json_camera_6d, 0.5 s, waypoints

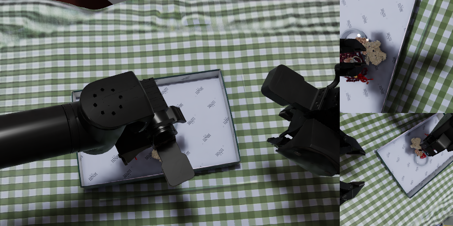R 211 31 786, -31 13 94, 45 -85 27, 50. L -34 53 883, 0 30 96, -90 42 -13, 23. Camera 904, 0 -30 -95
{"right": {"position": [0.211, 0.031, 0.786], "rotation": [-0.840, -0.503, -0.203, 0.446, -0.854, 0.268], "gripper": 0.050}, "left": {"position": [-0.034, 0.053, 0.883], "rotation": [0.435, 0.860, -0.269, -0.901, 0.416, -0.125], "gripper": 0.023}}

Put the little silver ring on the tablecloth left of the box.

{"right": {"position": [0.212, 0.031, 0.786], "rotation": [-0.841, -0.502, -0.203, 0.446, -0.854, 0.267], "gripper": 0.050}, "left": {"position": [-0.035, 0.053, 0.880], "rotation": [0.436, 0.860, -0.265, -0.900, 0.414, -0.135], "gripper": 0.000}}
